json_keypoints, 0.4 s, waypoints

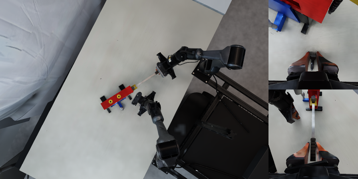R 246 -147 98, 27 46 -84, 85 -52 0, 16. L 249 51 13, 26 -5 -97, -13 -99 1, 19. Camera 297 66 1469, 2 -4 -100, -90 -44 0
{"right": {"points": [212.8, -202.4, 199.2, 230.5, -137.8, 97.9, 261.1, -156.4, 97.8]}, "left": {"points": [218.4, 56.3, 129.1, 246.8, 31.7, 13.6, 251.7, 69.9, 13.1]}}

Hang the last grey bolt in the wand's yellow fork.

{"right": {"points": [212.6, -202.4, 199.3, 237.0, -142.0, 98.0, 254.1, -152.3, 97.9]}, "left": {"points": [217.1, 74.7, 161.7, 251.2, 55.4, 47.6, 254.8, 79.6, 47.2]}}
